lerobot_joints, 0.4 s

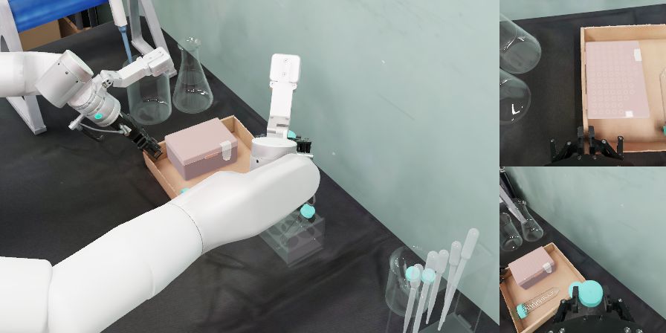R joints 71 25 -67 -39 50 21 38, 715 -146 198, 60 62 -51, 71 -70 -1, 34. L joints -50 21 55 -66 -85 46 43, 622 134 43, 57 -5 -82, -10 -99 -1, 7. Camera 80 -895 1035, 44 59 -67, 80 -60 0
{"right_j1.pos": 71.1, "right_j2.pos": 25.4, "right_j3.pos": -67.1, "right_j4.pos": -38.6, "right_j5.pos": 50.0, "right_j6.pos": 20.7, "right_j7.pos": 37.9, "right_grip.pos": 49, "left_j1.pos": -50.4, "left_j2.pos": 21.0, "left_j3.pos": 54.5, "left_j4.pos": -66.2, "left_j5.pos": -85.0, "left_j6.pos": 46.1, "left_j7.pos": 42.8, "left_grip.pos": 10}

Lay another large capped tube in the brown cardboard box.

{"right_j1.pos": 58.1, "right_j2.pos": 35.5, "right_j3.pos": -56.0, "right_j4.pos": -75.7, "right_j5.pos": 62.5, "right_j6.pos": 36.4, "right_j7.pos": -1.8, "right_grip.pos": 39, "left_j1.pos": -50.4, "left_j2.pos": 21.0, "left_j3.pos": 54.5, "left_j4.pos": -66.2, "left_j5.pos": -85.0, "left_j6.pos": 46.1, "left_j7.pos": 42.8, "left_grip.pos": 0}
